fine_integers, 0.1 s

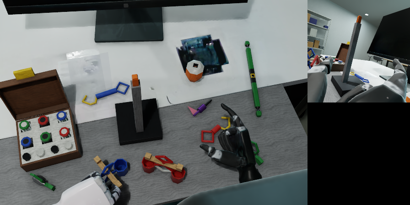R 396 -123 148, 49 79 37, 77 -59 24, 95, tips 3 63 175, 4 179 178, -7 91 119, -27 92 121, -46 95 119. L 325 132 84, 48 -51 -71, -17 -85 49, 0, tips 14 112 161, 16 139 166, 22 103 108, 41 105 108, 58 110 104. Camera 107 80 868, 47 -10 -88, -20 -98 0
39631,-12283,14790,-11940,-8871,-20335,9500,305,6324,17459,438,17888,17826,-738,9085,11925,-2746,9206,12124,-4580,9500,11931,32507,13208,8449,24930,-334,7134,0,1364,11220,16094,1564,13939,16644,2173,10272,10791,4123,10511,10823,5793,10967,10447

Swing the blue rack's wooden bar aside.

39631,-12283,14790,-11940,-8871,-20335,9500,305,6324,17459,438,17888,17826,-738,9085,11925,-2746,9206,12124,-4580,9500,11931,32495,12879,8585,24913,-418,7100,0,1364,11213,16097,1564,13927,16639,2173,10272,10791,4123,10511,10823,5793,10966,10447
